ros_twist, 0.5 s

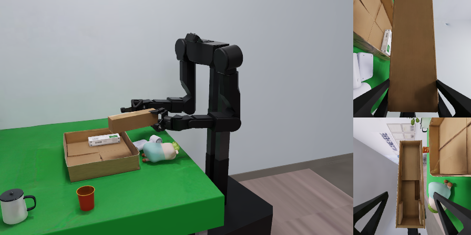R 527 -77 204, 55 83 0, -1 1 -100, 99. L 477 10 205, 55 -83 1, 0 1 100, 72. Base. Camera 1212 1540 827, -48 -81 -34, -86 51 0

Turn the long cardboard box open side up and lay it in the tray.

right_twist: {linear: {x: 0.000, y: 0.000, z: 0.000}, angular: {x: 0.00, y: 0.00, z: 0.00}}
right_gripper: {position: 0.100}
left_twist: {linear: {x: 0.004, y: 0.001, z: -0.002}, angular: {x: 0.02, y: -0.01, z: -0.02}}
left_gripper: {position: 0.066}
cmd_vel: {linear: {x: 0.000, y: 0.000}, angular: {z: 0.000}}
